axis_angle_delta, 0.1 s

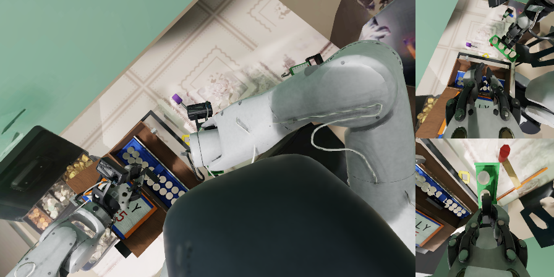R 297 -26 184, 15 -2 -99, -12 -99 1, 18. L 281 177 267, 49 -70 -52, -78 -62 11, 4. Camera 190 20 1054, 15 -5 -99, -32 -95 0

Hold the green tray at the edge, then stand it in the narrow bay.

right position: 0.2 1.2 0.1; rotation: 0.05 0.06 1.00 2.4; gripper: 0.0
left position: -0.7 1.4 -0.2; rotation: 0.01 -0.46 0.89 1.0; gripper: 0.3
